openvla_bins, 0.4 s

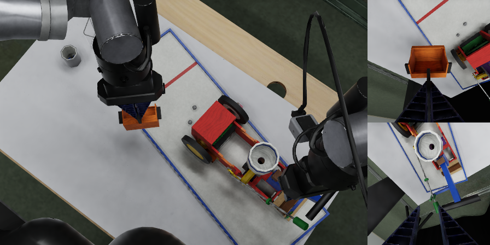R 205 132 947, -21 36 91, 95 -15 28, 36. L -91 -16 1044, 6 47 88, 99 -12 -1, 6. Camera 1197, 0 -24 -97

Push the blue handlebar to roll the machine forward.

139 130 121 134 119 164 90 172 136 118 128 122 90 0
